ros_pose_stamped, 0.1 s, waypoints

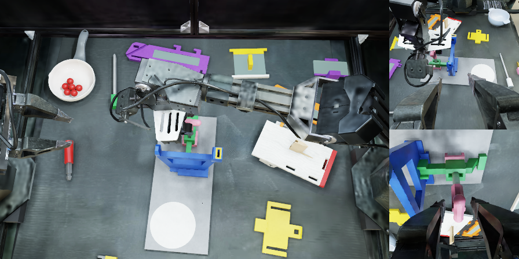R 117 3 118, -1 -27 -96, 100 -5 1, 34. L 28 202 302, 8 -87 -49, -100 -9 0, 34. Camera -173 -23 868, 35 2 -94, 2 -100 -1
right_pose: {position: {x: 0.1173, y: 0.0031, z: 0.1180}, orientation: {x: 0.718, y: 0.682, z: -0.097, w: 0.097}}
right_gripper: {position: 0.0338}
left_pose: {position: {x: 0.0278, y: 0.2017, z: 0.3023}, orientation: {x: 0.636, y: -0.583, z: 0.373, w: 0.342}}
left_gripper: {position: 0.0342}

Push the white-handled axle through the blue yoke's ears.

right_pose: {position: {x: 0.1177, y: 0.0046, z: 0.1243}, orientation: {x: 0.718, y: 0.683, z: -0.095, w: 0.095}}
right_gripper: {position: 0.0346}
left_pose: {position: {x: 0.0272, y: 0.2019, z: 0.3033}, orientation: {x: 0.637, y: -0.581, z: 0.372, w: 0.344}}
left_gripper: {position: 0.0345}
